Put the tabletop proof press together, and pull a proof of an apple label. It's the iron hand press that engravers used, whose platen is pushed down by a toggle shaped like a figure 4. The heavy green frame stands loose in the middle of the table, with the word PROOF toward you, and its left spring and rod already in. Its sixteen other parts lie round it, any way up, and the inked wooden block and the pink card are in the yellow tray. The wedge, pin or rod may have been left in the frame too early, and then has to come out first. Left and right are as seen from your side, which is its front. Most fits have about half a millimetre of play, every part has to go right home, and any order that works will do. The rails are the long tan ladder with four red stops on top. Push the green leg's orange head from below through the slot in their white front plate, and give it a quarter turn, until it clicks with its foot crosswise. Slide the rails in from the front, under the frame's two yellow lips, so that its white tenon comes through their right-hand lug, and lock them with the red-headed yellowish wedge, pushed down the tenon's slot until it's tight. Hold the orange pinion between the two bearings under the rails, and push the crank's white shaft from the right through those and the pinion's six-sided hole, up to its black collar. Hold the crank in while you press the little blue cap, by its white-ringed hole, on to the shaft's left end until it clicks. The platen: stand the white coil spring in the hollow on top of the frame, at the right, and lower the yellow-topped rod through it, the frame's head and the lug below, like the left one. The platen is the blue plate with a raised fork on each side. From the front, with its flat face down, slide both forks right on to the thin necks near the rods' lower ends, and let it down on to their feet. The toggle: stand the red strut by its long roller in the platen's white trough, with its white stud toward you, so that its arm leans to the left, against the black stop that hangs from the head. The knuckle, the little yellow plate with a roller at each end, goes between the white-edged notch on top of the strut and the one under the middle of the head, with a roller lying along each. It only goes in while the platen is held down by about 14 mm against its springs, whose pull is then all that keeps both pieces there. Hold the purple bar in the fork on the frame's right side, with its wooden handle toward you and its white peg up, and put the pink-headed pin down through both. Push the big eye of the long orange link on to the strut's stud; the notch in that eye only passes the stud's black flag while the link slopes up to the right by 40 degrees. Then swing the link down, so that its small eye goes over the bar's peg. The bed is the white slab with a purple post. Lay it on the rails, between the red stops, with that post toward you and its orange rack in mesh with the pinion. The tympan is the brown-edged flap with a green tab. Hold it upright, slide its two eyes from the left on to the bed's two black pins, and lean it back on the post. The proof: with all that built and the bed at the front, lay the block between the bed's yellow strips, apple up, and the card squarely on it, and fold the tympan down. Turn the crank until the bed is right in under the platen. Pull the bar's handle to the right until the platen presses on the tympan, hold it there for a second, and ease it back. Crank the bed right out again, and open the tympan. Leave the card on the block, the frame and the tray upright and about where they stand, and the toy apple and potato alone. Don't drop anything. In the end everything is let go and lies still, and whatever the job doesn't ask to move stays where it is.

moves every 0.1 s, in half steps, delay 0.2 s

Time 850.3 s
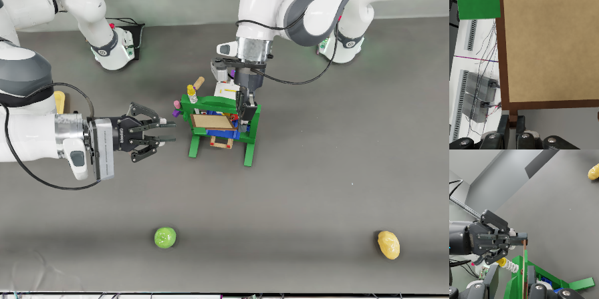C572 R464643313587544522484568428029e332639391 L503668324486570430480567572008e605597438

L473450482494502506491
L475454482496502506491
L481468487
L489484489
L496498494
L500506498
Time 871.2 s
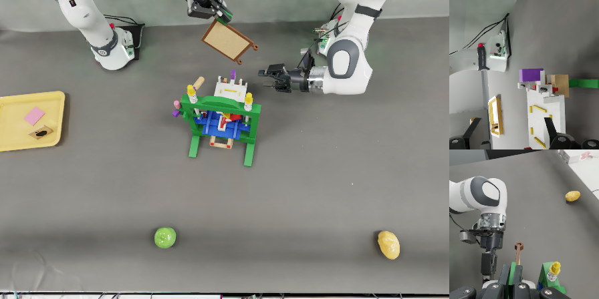C572 R496626378569568475466499406004e342599436 L523715395414540532539592491059e610595444

R529524556488498527496 L506520504522480499500
R541528557486500533496 L508530504526474502500
R549534547486502539496 L508534504530470502500
R548528529486504533496 L506532502526474502500
R554534529488506537496 L506536500530474502500
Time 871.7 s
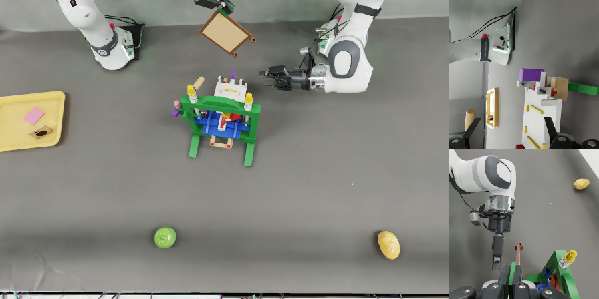C572 R497630389560576476472491404004e345598438 L524717396411537528540592505059e610595443

R558544534491504542496 L506540496532470502500
R551536525496504534496 L506536494526474502500
R558542530500502536496 L508540497528474500500
R560552532501500542496 L510544497532470500500
R551542521502500534496 L508538495526474500500
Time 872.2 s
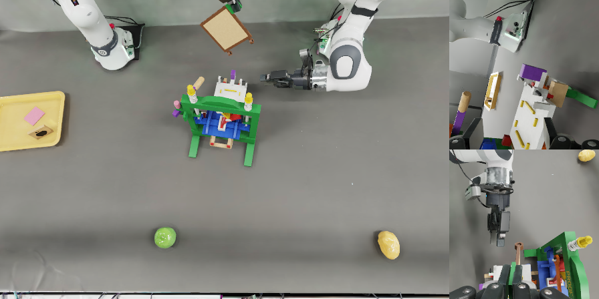C572 R502638398541587472475481405004e359596445 L525721396407531520536589527059e611596439

R557550522504500536496 L510542497528472500500
R560562526508498539496 L512544497532470498500
R553552517508498533496 L512540497526474498500
R560562510508498533496 L512540499526476498500
R560576506512498535496 L512538497524476498500
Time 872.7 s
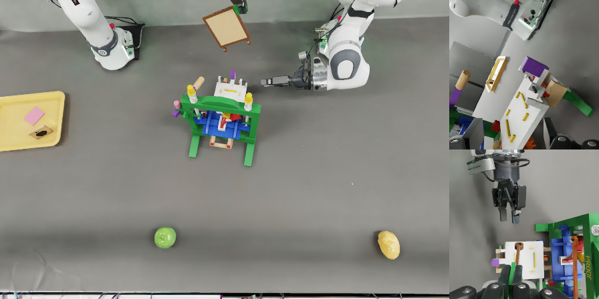C572 R506647406519595477479481404004e379598455 L525725396404527511529583547059e612597433

R554570501512498531496 L512534497522480497500
R557582494512498529496e642582497 L512532499516484497500
R559594490514498527496e635590480 L510528499514486497500
R555596491517498523496 L510526499510488497500
R551602483519498521496 L510522499508490497500
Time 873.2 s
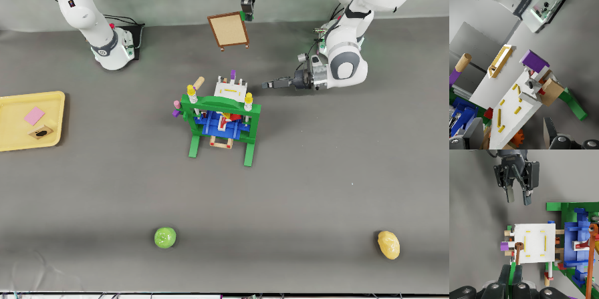C572 R511658409500599484481484403004e399606461 L526728396403526504523577560059e613598430

R548608477519498519496 L510520501504494496500
R548614477519496519496 L508518501504494496500
R541594479515496513496 L508518499502494496500
R541598479515496513496 L508518501502494496500
R539598480517496511496 L506514502
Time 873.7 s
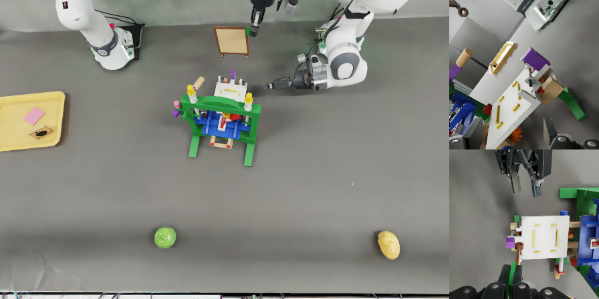C572 R514672407486599493480490403004e415618456 L526729396403526502521575563059e613599428

R537598482519496511496 L504510504
R535586482518496507496 L500506502
R533584482514494505496
R529578488514494505496
R524572494514494503496
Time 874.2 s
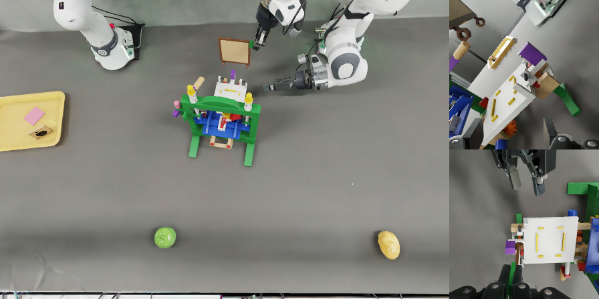C572 R517684404478598499479494402004e424629450 L528731396404527500521573565059e614599427

R522566497514494503496
R522560495512494501496
R518558497512494501496
R518556497510496499496
R516558499512496499496
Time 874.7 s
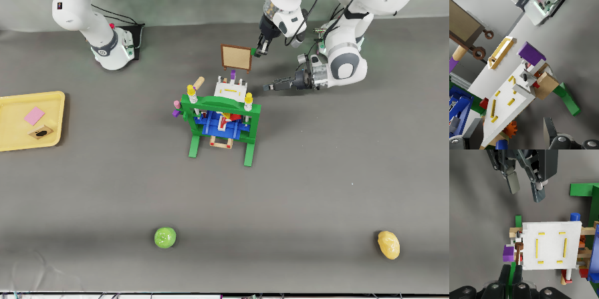C572 R518690402475597501479495402004e427636446 L527731396404527500521574564059e614599427

R516556499512496499496
R516556499512496499496
R516556499510496497496
R516552499510496497496
R516548499510496497496
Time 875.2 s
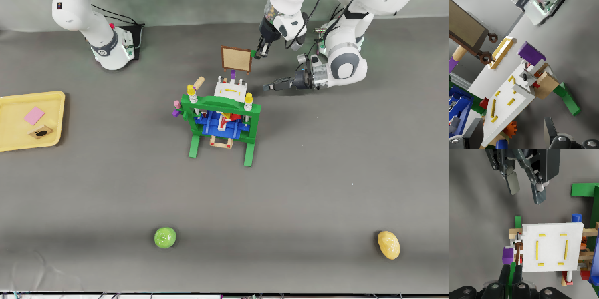C572 R519693402474597501479495402004e428637446 L527731396404527500521574564059e614599427

R514546501510496497496
R514546501510496497496
R514546501510496497496
R510542499510496499496
R506530494506498500496
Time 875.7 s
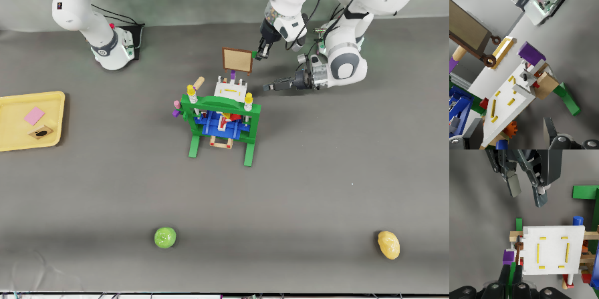C572 R520695402475597502480497402004e428637446 L527731396404527500521574564059e614599427

R504514494
R504498496
R504488498
R504486500
R502490502
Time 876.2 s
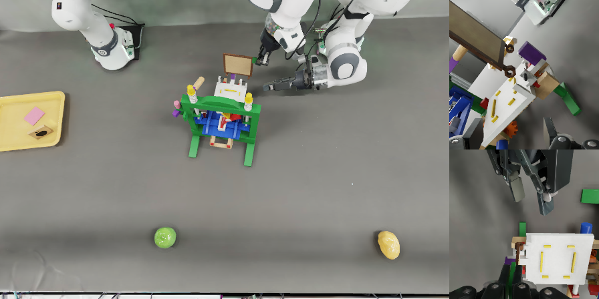C572 R520701402475597505481500402004e429640445 L527731396404527500521574564059e614599427

R498496502
R494500500
R494504500
R496504498
R498504500
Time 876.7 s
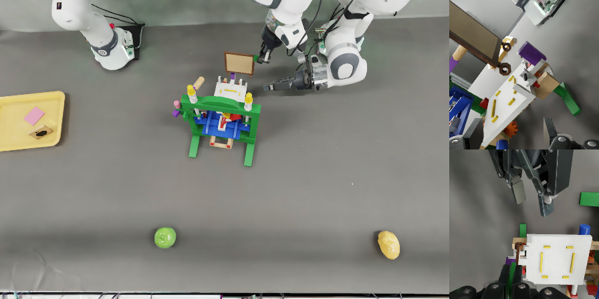C572 R521699402476597505481500402004e429640445 L527731396404527500521574564059e614599427

hold
hold
hold
hold
R500500500
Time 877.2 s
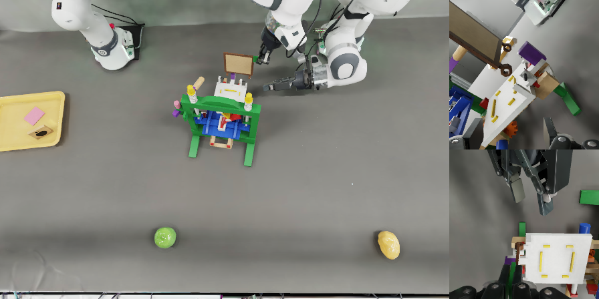C572 R521699402475597505481500402004e429640444 L527731396404527500521574564059e614599427

R500504500
R500510500
R500518500
R500526500
R500534500
R500530500
R498528500
R498526504
R498524506
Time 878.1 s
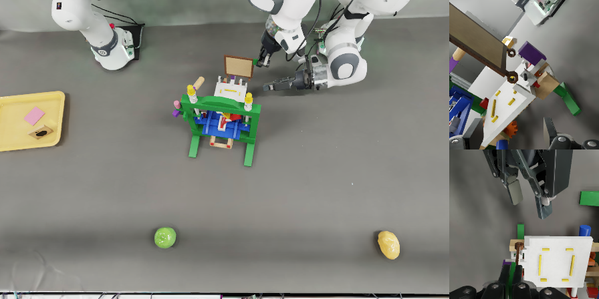C572 R521703401475597504481499402004e430641444 L527731396404527500521574564059e614599427

R495524510
R493522510
R489518509
R485512509
R485506509
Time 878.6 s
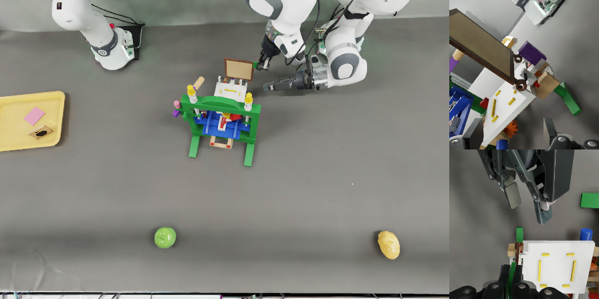C572 R521707401475597504480499402004e430641445 L527731396404527500521574564059e614599427

R485500511
R485498511
R487496511
R487498511
R487498511
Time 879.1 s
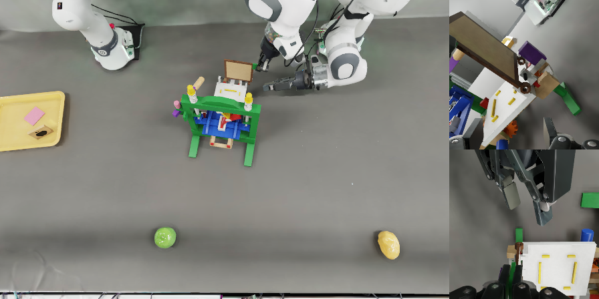C572 R520708401475597504480499402004e430640446 L527731396404527500521574564059e614599427

R483502509
R478510505
R474520498
R476526492502502506496
R483524489
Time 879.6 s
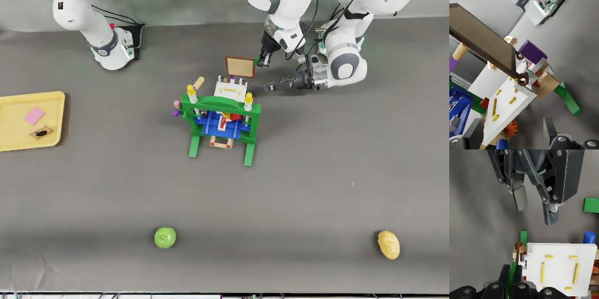C572 R521705403478597504482500402004e428637449 L527731396404527500521574564059e614599427

R493516492
R498504494
R504496496
R504494496
R504494498
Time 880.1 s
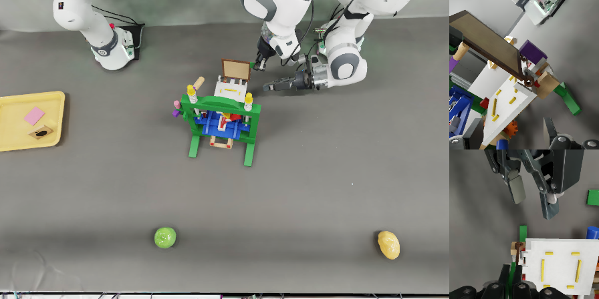C572 R518709402476597506481501402004e428636449 L527731396404527500521574564059e614599427

R504494498
R504496498
R504498498
hold
hold
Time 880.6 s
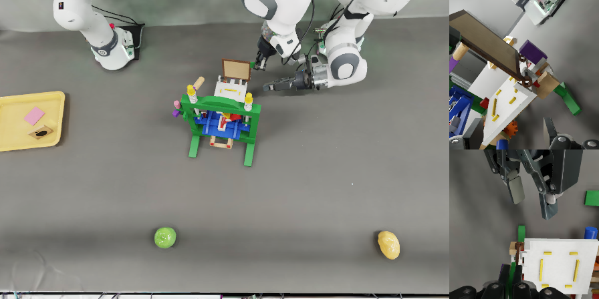C572 R519708402476597505481500402004e428636449 L527731396404527500521574564059e614599427

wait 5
R498504500
R498504500
R496504502
R494504502
R490502503
R488502503
R486502505
R484502507
R484502507
R484500507
R486498507
R485496509
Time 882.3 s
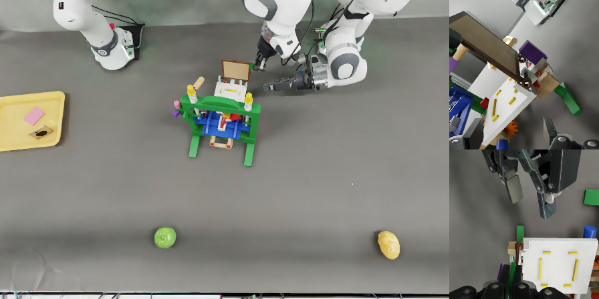C572 R518709402475597504481499402004e428636449 L527731396404527500521574564059e614599427

R487496509
R487496509
R485498509
R482504507
R480512503
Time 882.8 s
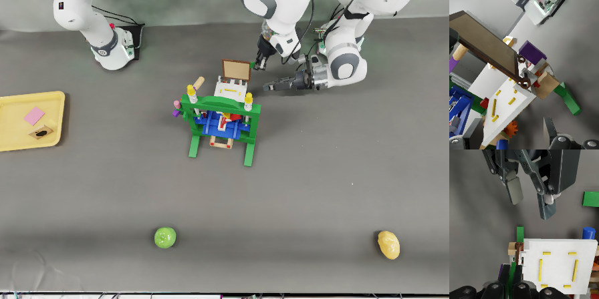C572 R519707402476597503482499402004e427634450 L527731396404527500521574564059e614599427

R484516497
R490516493
R492512496
R494506498
R496502500
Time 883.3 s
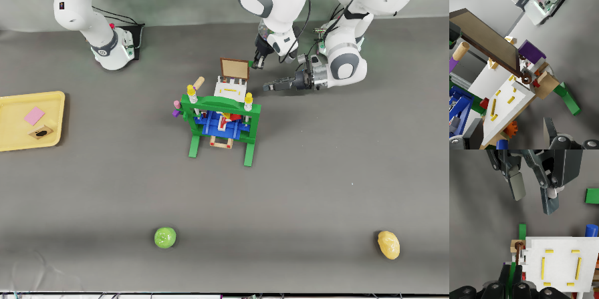C572 R517708403477597504481500402004e426632451 L527731396404527500521574564059e614599427

R496502500
R496502500
R496502500
R496502500
R500500500500500500496
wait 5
R504502500
R506502500500498502496
R508502501
R512502501502498504496
R514502501
R516502499502498504496
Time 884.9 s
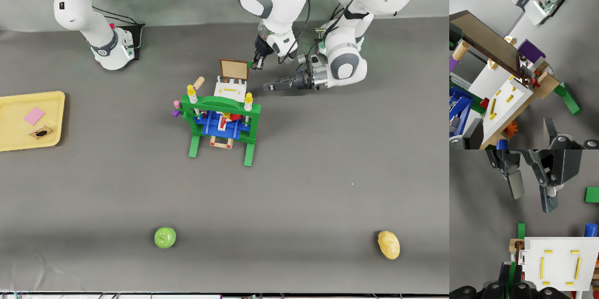C572 R516708403476597504481499402004e426632451 L527731396404527500521574564059e614599427

R516502497
R516500497
R516500497
R514498497
R514498497
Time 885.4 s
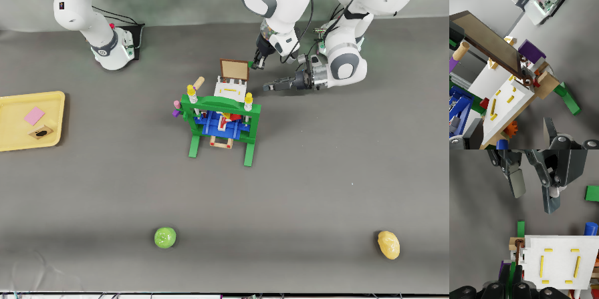C572 R517708403473596503483498402004e427635451 L527731396404527500521574564059e614599427

R514498499
R514496501
R512494505
R512496507
R510496507
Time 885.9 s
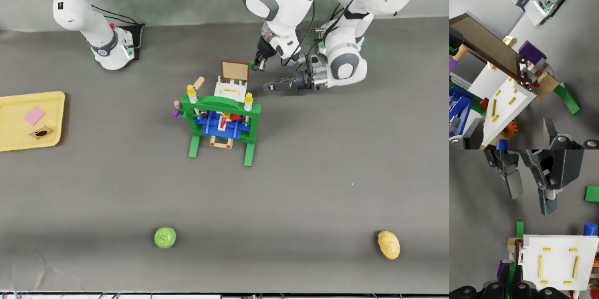C572 R517709402473596504482500402004e428637449 L527731396404527500521574564059e614599427

R506500504
hold
hold
hold
hold
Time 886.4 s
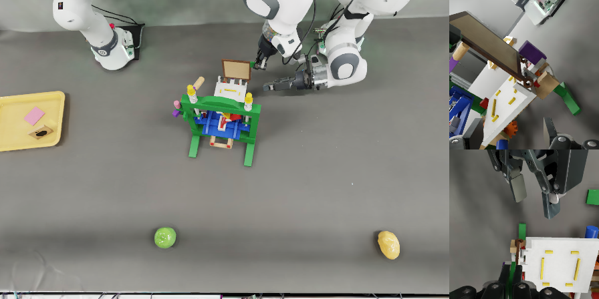C572 R518708403474596505483500401004e428637448 L527731396404527500521574564059e614599427

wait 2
R498502500500500502496
hold
R496502500500500504496
R496500500500500506496
R496498500502500506496
R498496498502500506496
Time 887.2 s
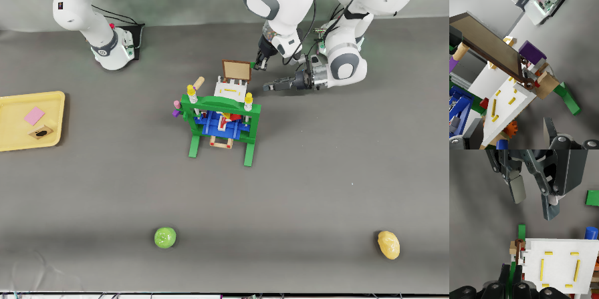C572 R519709403474596505483500402004e429638448 L527731396404527500521574564059e614599427

R502496494
R502498494
R502498496
hold
R500498504
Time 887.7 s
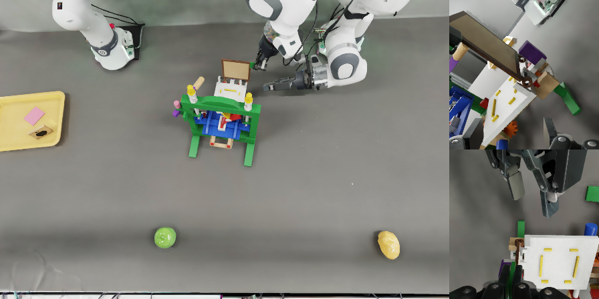C572 R518708402471596505483500402004e430641446 L527731396404527500521574564059e614599427

R500498504
R500498504
hold
hold
hold
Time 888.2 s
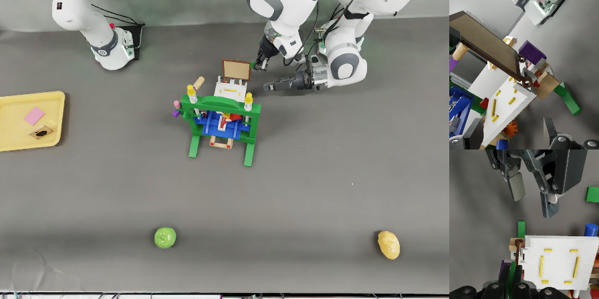C572 R518708402471595505483500402004e430642446 L527731396404527500521574564059e614599427

R498500500
hold
R496500500
R494500502
R490500501
R488500501
R486500503
R486498503
R486496503
R488494503
R490496503
R490496505
R492498505
